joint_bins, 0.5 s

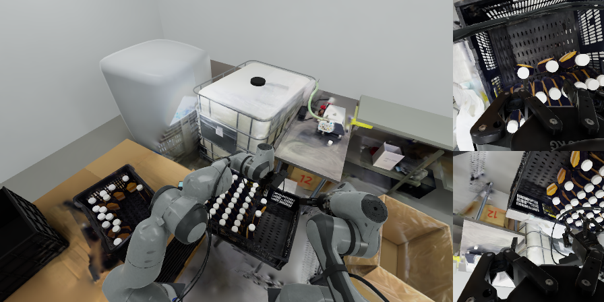R joints -3 -64 -7 -161 -2 126 -5, 349 -358 498, 50 2 -87, 1 100 2, 87. L joints -27 34 -19 -84 -1 118 -91, 500 -201 299, -13 -16 -98, -77 64 0, 60. Camera -44 22 1228, 68 1 -73, 4 -100 3

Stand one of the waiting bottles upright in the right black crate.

128 128 128 128 128 128 128 254 128 129 128 128 128 128 128 174
